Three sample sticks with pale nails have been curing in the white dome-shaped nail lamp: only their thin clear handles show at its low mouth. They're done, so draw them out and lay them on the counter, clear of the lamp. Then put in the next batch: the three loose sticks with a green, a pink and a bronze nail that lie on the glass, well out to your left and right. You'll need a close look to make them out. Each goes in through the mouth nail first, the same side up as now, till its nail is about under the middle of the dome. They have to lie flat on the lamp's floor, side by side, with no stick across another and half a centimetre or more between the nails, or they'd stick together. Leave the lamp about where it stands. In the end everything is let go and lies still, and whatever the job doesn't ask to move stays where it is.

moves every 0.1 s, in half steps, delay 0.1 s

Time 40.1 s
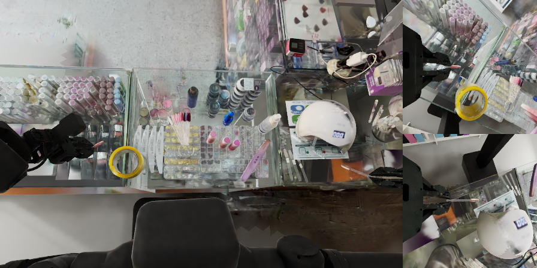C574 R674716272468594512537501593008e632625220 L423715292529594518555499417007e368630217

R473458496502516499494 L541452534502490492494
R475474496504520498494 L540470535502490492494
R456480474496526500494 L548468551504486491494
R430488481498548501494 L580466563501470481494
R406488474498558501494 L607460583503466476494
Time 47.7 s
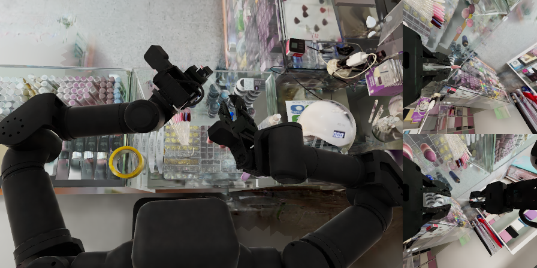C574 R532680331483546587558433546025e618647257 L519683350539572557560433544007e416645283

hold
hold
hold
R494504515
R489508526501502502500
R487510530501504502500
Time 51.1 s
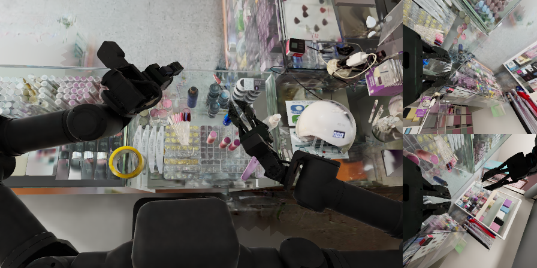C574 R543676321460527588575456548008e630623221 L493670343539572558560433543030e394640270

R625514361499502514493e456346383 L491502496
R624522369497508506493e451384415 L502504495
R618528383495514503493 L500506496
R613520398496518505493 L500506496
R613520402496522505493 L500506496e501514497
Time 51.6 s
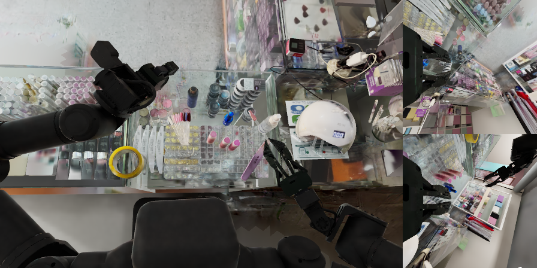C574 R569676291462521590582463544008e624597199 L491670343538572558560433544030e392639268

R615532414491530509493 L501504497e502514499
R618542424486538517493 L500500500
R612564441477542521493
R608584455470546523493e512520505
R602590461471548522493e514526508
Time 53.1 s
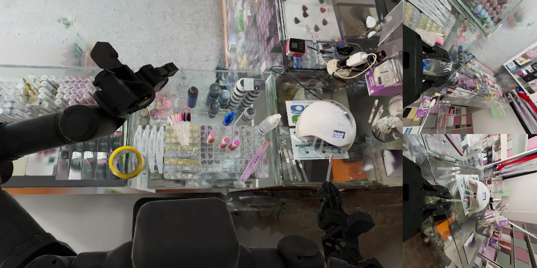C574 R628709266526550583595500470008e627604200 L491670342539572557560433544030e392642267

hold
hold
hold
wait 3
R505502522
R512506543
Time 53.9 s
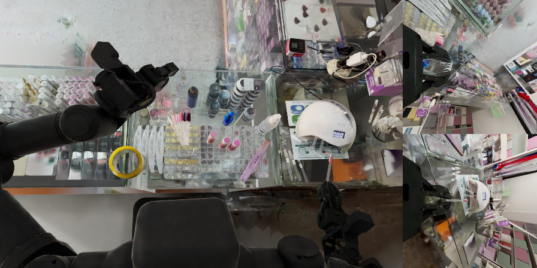C574 R628710267526550582595500470008e627604200 L491670342539572557560433544030e392642267

R518506575
R522508591502500499493
R521504600
R522502599
R518500579
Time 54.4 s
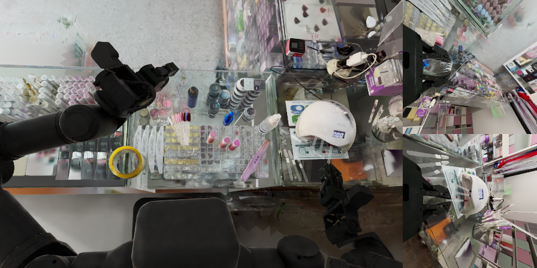C574 R635713287527551582595500469008e628606204 L491670342539572557560433544030e392642267

R513500557
R507508535
R505510527
R503506514502500499514
R502500508502500499511
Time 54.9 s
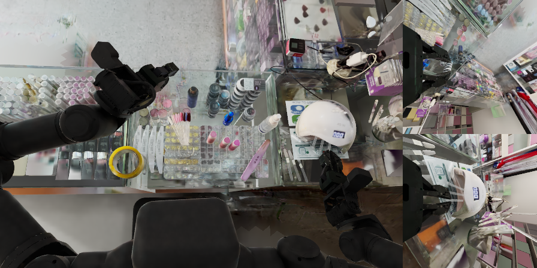C574 R637715296526550582595500470008e629610206 L491670342539572557560433544030e392642267

R502498504500500500509
hold
R501496502
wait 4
R495484487
R492470473
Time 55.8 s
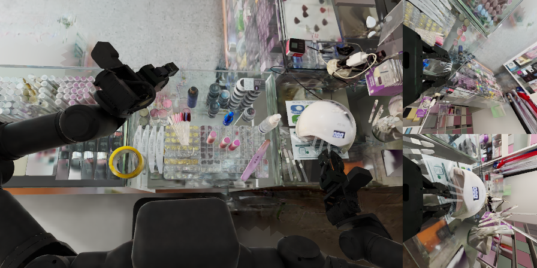C574 R636713296526550583595500470018e629608205 L491670342539572557560433544030e392642267

R483472432
R474480402
R473500383
R471508384
R477512408
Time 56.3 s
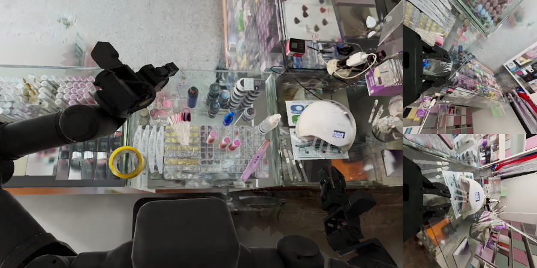C574 R629707275526549583595500470018e627603201 L491670342539572557560433544030e392642267

R487512434
R494506469
R500506488e498504488
Re499502489
hold
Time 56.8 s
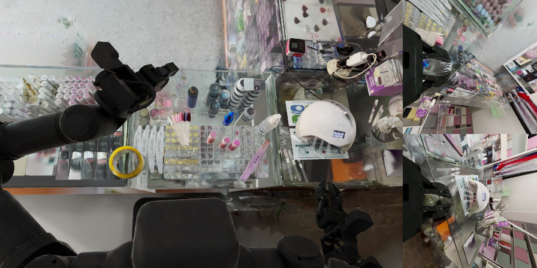C574 R627709267526550583595500470018e626604199 L491670342539572557560433544030e392642267

hold
hold
hold
hold
hold
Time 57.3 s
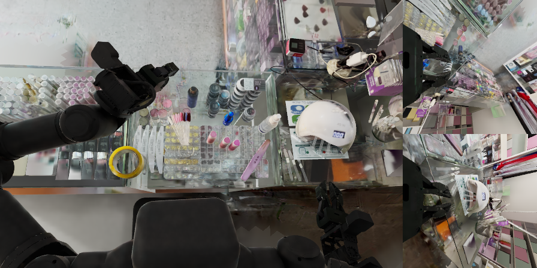C574 R627709267527550582595500470018e626604198 L491670342539572557560433544030e392642267

hold
hold
hold
hold
hold
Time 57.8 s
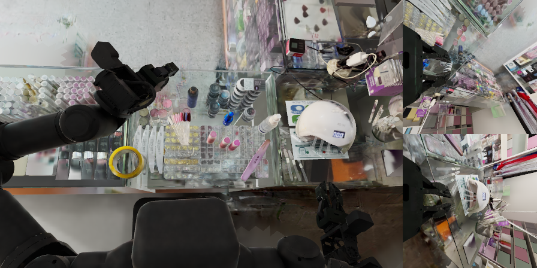C574 R627709267526550582595500470018e626604198 L491670342539572557560433544030e392642267

hold
hold
hold
hold
hold
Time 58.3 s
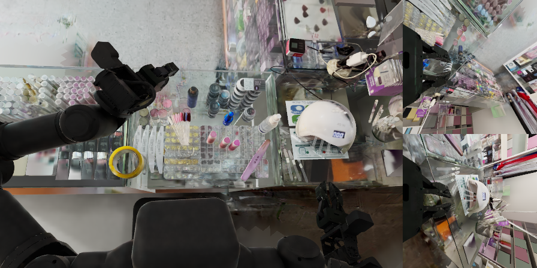C574 R627709267527550582595500470018e626604198 L491670342539572557560433544030e392642267

done
